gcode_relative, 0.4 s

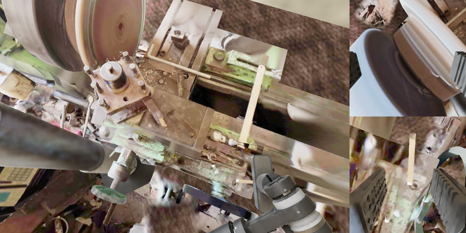R 622 -430 128, 24 -11 -96, -45 -90 -1, 40. L 472 399 487, 2 1 -100, 2 -100 -1, 80. Camera 381 -296 771, 13 28 -95, 90 -43 0

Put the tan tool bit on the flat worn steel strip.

T1 G91 G1 X9.5 Y-5.5 Z-33.5 A-0.1 B-0.4 C-1.8 S39.2
